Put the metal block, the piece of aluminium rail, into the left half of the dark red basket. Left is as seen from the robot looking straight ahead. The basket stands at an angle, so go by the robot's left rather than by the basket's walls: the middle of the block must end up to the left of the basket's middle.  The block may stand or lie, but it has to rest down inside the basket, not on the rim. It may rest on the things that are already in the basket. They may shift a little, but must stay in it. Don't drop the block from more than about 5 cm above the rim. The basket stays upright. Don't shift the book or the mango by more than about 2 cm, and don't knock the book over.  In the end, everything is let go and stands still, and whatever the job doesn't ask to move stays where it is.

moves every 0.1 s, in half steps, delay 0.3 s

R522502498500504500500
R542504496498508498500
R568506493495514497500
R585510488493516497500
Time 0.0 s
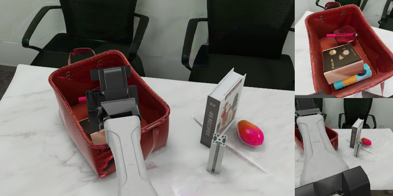C544 R478685422484566573598502519074

R584516482491514498500
R581520476489512498500
R578524471487512498500
R573530468485510499500
R575534465484510499500
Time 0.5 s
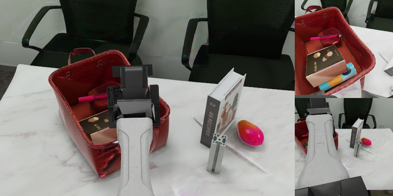C544 R492684423495564576600500506074

R574538463482510499500
R572538462482510501500
R570540462480510502500
R572544464480510504500
R567546467480508504500
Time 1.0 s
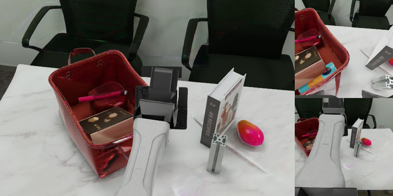C544 R510683421507564576600498492074

R570548470481508506500
R570546472481508506500
R568542475483508507500
R565540479485508507500
R554540485487504507500
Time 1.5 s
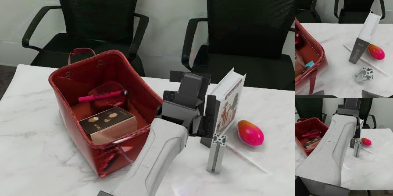C544 R527686417518566573598496480074

R545540491487502509500
R538536495489500508500
R530530498493500507500
R521528502493498505500
R514530508495498505500
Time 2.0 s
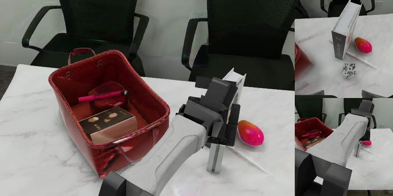C544 R542690414523571567596495472074

R512530512495498505500
R512530512495498507500
R512530512495498507500
R512528512495498505500
R512524510
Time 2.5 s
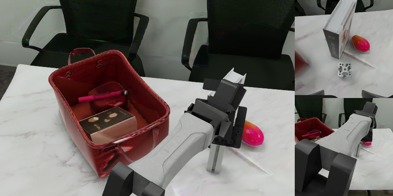C544 R544693414523572565596496471074

R509518506
R507516505
R507514505
R507514503
R507514503
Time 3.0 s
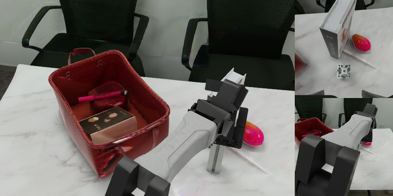C544 R545695416523573564596496471074

R505516503
R504518501
R504518501
R504518501
R504518501497498505500
R504518501497498505500
R504518501497498505500
R504518501497498505500
R504518501497498505500
R504516501
R502510502
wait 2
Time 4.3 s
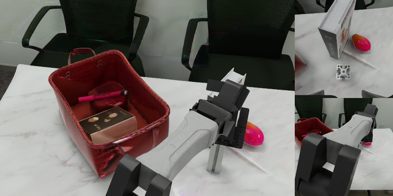C544 R546696416522574564596497471074

hold
R505518515498502502500
R510538531497502505500
R512556542495504507500
R510556543493504505500
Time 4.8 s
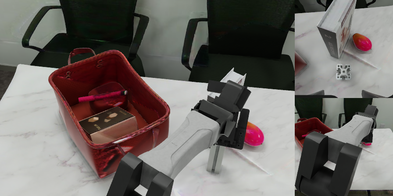C544 R546697416521574564596498472074

R508544539497506505500
R505530536
R504522530500506500500
R503518526
R502518520498506498500
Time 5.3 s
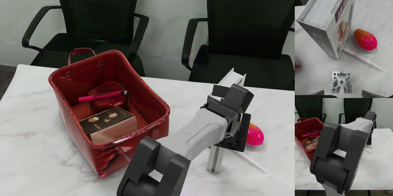C544 R549709422517578560596501471074

R501516516496506499500
R501514514496506499500
R500512512496506499500
R500514510496504499500
R500514510496506499500
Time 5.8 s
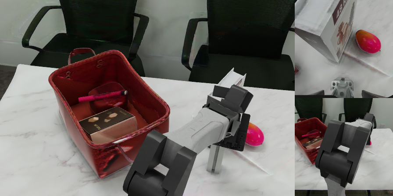C544 R550712426516578560596502471074

R498510509496506499460
R497506507497506496460
R497502505497504496460
R498502502497506496462
R498502502497506496464
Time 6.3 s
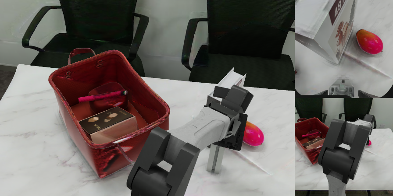C544 R550714427516579559596502472039

R498502502497506496464
R498502502497506496464
R498502502498506498490
R498502502498506498490
hold
hold
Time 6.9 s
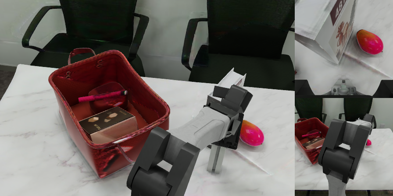C544 R550714427516579559596502471037

hold
hold
hold
hold
hold
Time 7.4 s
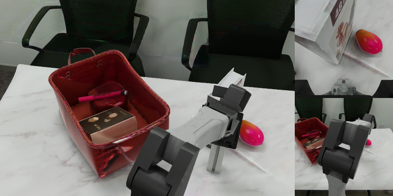C544 R550714427517579559595501470037

hold
R495478497500496498490
R491456496499494496490
R480414492501488494490
R467376488502482491490
R453352480504478489490
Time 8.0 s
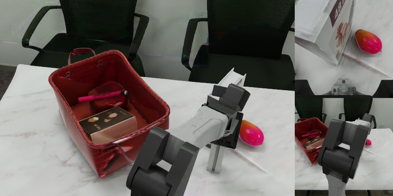C544 R550714428518579558595501469037

R440340473506476487490
R427338469508476486490
R421346468508474486490
R415358474506474489490
R414366478506474489490
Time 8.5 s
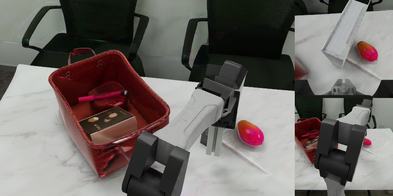C544 R546694430517577562597497476037

R408376485506472489490
R403386492506472489490
R406418500503472493490
R416450506499476496490
R425478510493478497490
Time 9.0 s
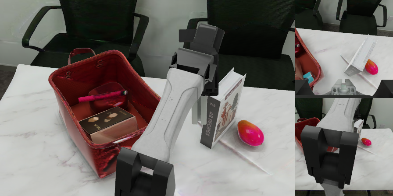C544 R530666433513569572599490492037

R453498499490486500490
R450498504494486499490
R442496507496486501490
R428492518500484500490
R416498528500480502490
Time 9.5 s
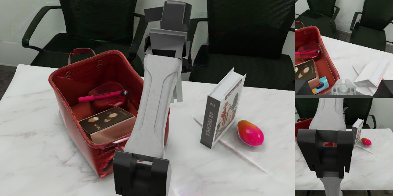C544 R514656439502566575599488508037

R416506528499482504490
R424508531499484504490
R453502519501490504490
R452502517503490504490
R445502521503490504490
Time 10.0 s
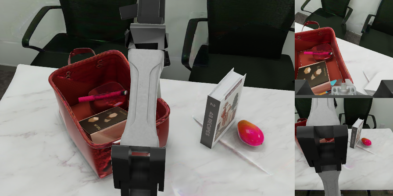C544 R497658446492568573597489521037

R431504532503486504490
R419510542505484505490
R419514542505484505490
R424510539505486505490
R451494532509490504490
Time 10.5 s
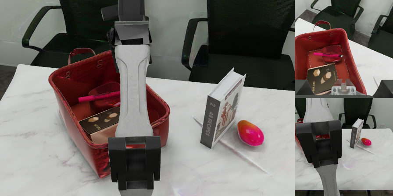C544 R487662451486570570596491528037

R450492534511490506490
R443494533511488506490
R429496542512486508490
R440492536511488506490
R439502534509488506490
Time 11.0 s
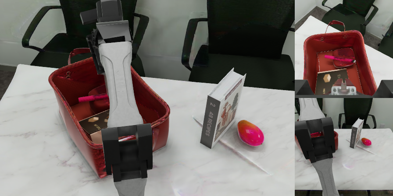C544 R474669457479572566593494536037

R443506533507488507490
R433508541510486508490
R433520543507488507490
R438528536505488507490
R451524530505490507490
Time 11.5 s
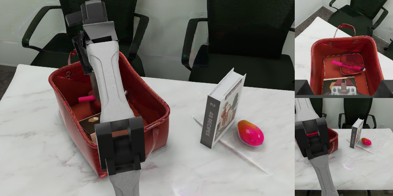C544 R461675464474572565590495543037

R463512528505492507490
R470506526507492507490
R474508521505492507490
R476506515505494505490
R480500512505494505490
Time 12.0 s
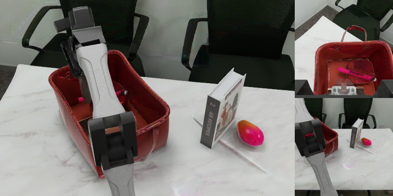C544 R453683469471573562588496546037

R481504510503494506490
R483510509501494506490
R484512511501494506490
R483510509501494506490
R485506507503494506490
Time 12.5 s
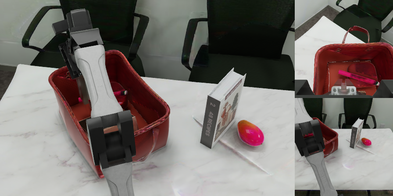C544 R451686471470573562588496547037

R487502505503494506490
R486498503503494506490
R488490500503494506490
R488488500503494506490
R488488500503494506490
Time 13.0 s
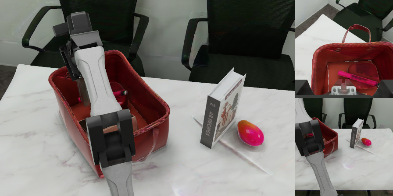C544 R451689472471573561588496547037

R488488500503494506490
R488488500503494506490
R488488500503494506490
R488488500503494506490
R490488500503496506490
R492488502505496503490
R494488503
R496490503
